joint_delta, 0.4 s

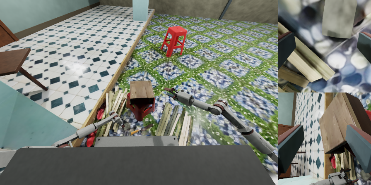R joints 117 -40 -123 -113 55 37 75, 564 -228 533, 72 56 -41, -12 -48 -87, 55. L joints -98 -87 143 -68 -10 62 5, 482 160 82, 9 -13 -99, -81 -58 0, 77. Torso joints 151. Base. Camera 117 0 1095, 61 -2 -79, -2 -100 2

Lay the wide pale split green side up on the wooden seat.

R500500500500500500500501 L485513460465496528452501 B500500500
